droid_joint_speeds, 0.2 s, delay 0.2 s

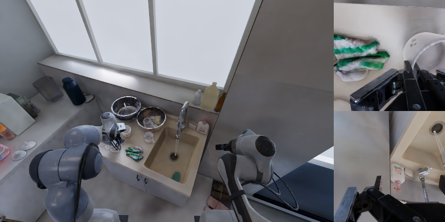R joints -2 -64 -9 -160 -5 125 -7, 343 -366 389, 47 0 -88, 0 100 0, 88. L joints 0 10 4 -132 0 142 24, 524 352 110, 0 3 -100, 33 94 2, 7. Camera -74 -31 1133, 68 0 -73, 1 -100 0

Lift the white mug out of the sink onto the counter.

[0.00, 0.00, 0.00, 0.00, 0.00, 0.00, 0.00, 0.00, 0.01, 0.08, -0.01, 0.00, 0.00, 0.07, 0.00, 1.00]
